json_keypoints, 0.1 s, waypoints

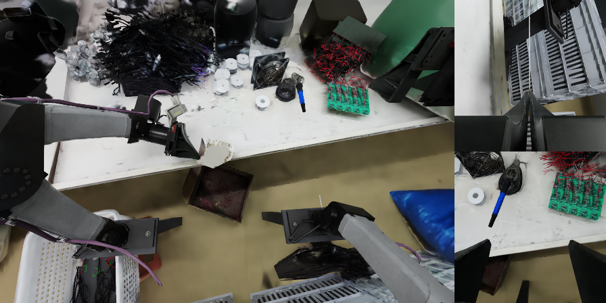R 270 -357 307, 85 -2 -53, -2 -100 0, 87. L 225 72 57, -24 -96 -15, -62 4 78, 0. Camera 56 -4 551, 33 -4 -94, -6 -100 2
{"right": {"points": [167.7, -354.6, 370.7, 270.7, -303.1, 307.4, 268.4, -410.1, 307.1]}, "left": {"points": [253.3, 187.5, 74.4, 218.2, 72.7, 64.7, 230.8, 72.0, 48.7]}}

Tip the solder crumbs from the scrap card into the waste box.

{"right": {"points": [167.8, -354.6, 370.9, 270.8, -303.1, 307.7, 268.6, -410.1, 307.4]}, "left": {"points": [260.9, 192.9, 80.8, 236.8, 76.0, 64.8, 244.7, 78.6, 46.6]}}
